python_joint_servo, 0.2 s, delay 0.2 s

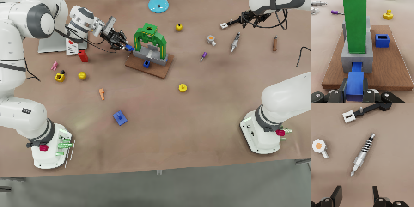R joints 7 -12 -5 -144 -4 139 3, 475 -519 219, 12 -4 -99, 0 -100 4, 51. L joints -15 48 -5 -97 -63 114 140, 519 138 44, -36 -79 -50, -91 42 0, 25. Camera -315 14 1057, 41 -2 -91, -6 -100 -1
right.servo_j([0.118, -0.208, -0.092, -2.517, -0.077, 2.433, 0.054])
right.gripper.move(0.051)
left.servo_j([-0.258, 0.834, -0.090, -1.687, -1.105, 1.990, 2.445])
left.gripper.move(0.025)

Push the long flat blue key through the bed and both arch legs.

right.gripper.move(0.050)
left.servo_j([-0.275, 0.829, -0.102, -1.697, -1.119, 2.012, 2.438])
left.gripper.move(0.000)
